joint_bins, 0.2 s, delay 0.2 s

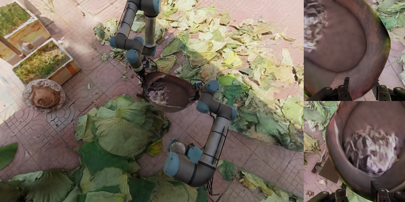R joints 141 -105 104 -89 -77 73, 89 -133 524, -18 14 -97, 37 93 6, 45. L joints -51 -108 106 -89 -83 -222, -177 190 524, 6 -11 -99, -99 14 -7, 45. Camera 295 418 1712, -14 -29 -95, -90 44 0

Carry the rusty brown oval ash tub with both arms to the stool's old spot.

134 131 128 124 128 134 12 121 127 130 129 128 121 13
